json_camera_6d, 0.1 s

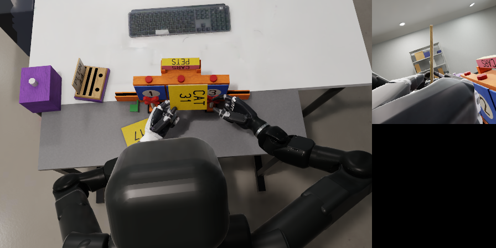R 87 -60 981, -93 -22 -29, 0 -79 61, 32, tips -22 89 167, -23 140 175, -27 102 120, -46 104 116, -64 103 111. L -31 -56 980, 69 -46 -56, -1 -78 63, 4, tips -5 98 162, -4 129 171, 7 100 122, 26 105 118, 44 108 116. Camera 1146, -2 -31 -95
{"right": {"position": [0.087, -0.060, 0.981], "rotation": [0.359, -0.572, -0.737, -0.004, -0.791, 0.612], "gripper": 0.032, "thumb": [-0.022, 0.089, 0.167], "index": [-0.023, 0.140, 0.175], "middle": [-0.027, 0.102, 0.120], "ring": [-0.046, 0.104, 0.116], "little": [-0.064, 0.103, 0.111]}, "left": {"position": [-0.031, -0.056, 0.980], "rotation": [0.723, 0.432, 0.540, -0.008, -0.776, 0.631], "gripper": 0.004, "thumb": [-0.005, 0.098, 0.162], "index": [-0.004, 0.129, 0.171], "middle": [0.007, 0.100, 0.122], "ring": [0.026, 0.105, 0.118], "little": [0.044, 0.108, 0.116]}}

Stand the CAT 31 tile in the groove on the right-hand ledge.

{"right": {"position": [0.080, -0.055, 0.984], "rotation": [0.416, -0.573, -0.706, 0.000, -0.776, 0.630], "gripper": 0.039, "thumb": [-0.022, 0.090, 0.167], "index": [-0.023, 0.140, 0.175], "middle": [-0.027, 0.102, 0.120], "ring": [-0.046, 0.104, 0.116], "little": [-0.064, 0.103, 0.111]}, "left": {"position": [-0.035, -0.058, 0.979], "rotation": [0.789, 0.393, 0.472, 0.003, -0.771, 0.637], "gripper": 0.000, "thumb": [-0.005, 0.098, 0.162], "index": [-0.004, 0.129, 0.171], "middle": [0.007, 0.100, 0.122], "ring": [0.026, 0.105, 0.118], "little": [0.044, 0.108, 0.116]}}
